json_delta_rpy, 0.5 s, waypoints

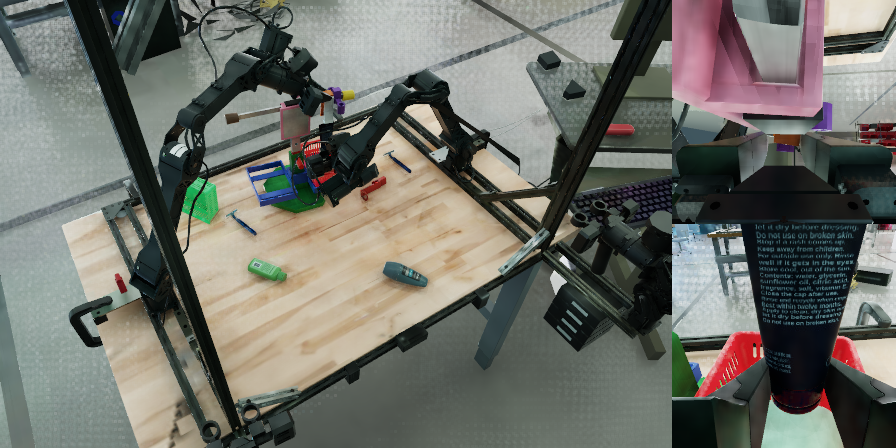R 163 -103 123, 97 -4 -22, -5 -100 -4, 28. L 164 -102 301, -17 -84 -52, 98 -19 0, 27. Camera -791 462 1036, 57 -36 -74, -53 -85 0

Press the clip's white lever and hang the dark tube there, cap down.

{"right": {"position": {"x": 3.2, "y": -0.2, "z": 13.0}, "rotation": {"roll": 0.9, "pitch": -0.6, "yaw": 0.0}, "grip": 0.00}, "left": {"position": {"x": 0.0, "y": -0.1, "z": -0.1}, "grip": 0.00}}
